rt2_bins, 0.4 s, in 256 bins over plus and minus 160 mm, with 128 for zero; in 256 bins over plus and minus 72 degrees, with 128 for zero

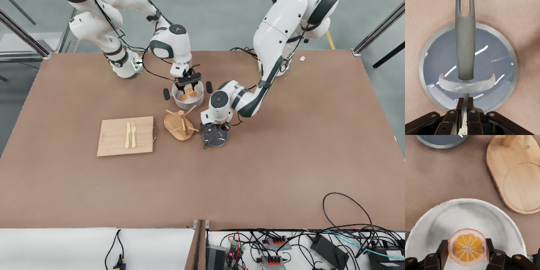R 248 -71 128, 13 3 -99, 39 -92 2, 55. L 458 112 57, -8 7 -99, -57 -82 -1, 9. Camera 828 27 939, -34 -2 -94, 0 100 -2

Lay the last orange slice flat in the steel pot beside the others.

0 135 130 71 128 127 127 214 128 128 128 128 128 128 255
